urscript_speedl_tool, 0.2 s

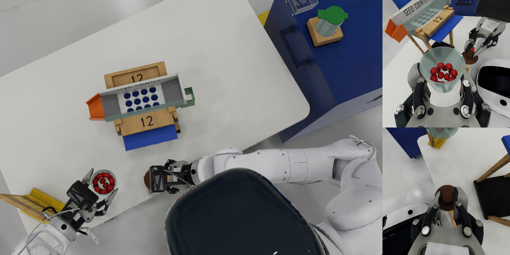R -102 1150 90, -82 58 -5, -6 0 100, 27. L -227 1073 77, 55 35 75, 76 16 -63, 75. Camera 1299, 0 98 20, 100 0 0

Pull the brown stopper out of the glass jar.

speedl(in_tool([-0.051, -0.001, 0.033, -0.06, 0.00, 0.00]), a=5) # right
rq_move(255) # right
speedl(in_tool([0.114, -0.066, -0.015, 0.02, -0.09, 0.13]), a=5) # left
rq_move(179) # left
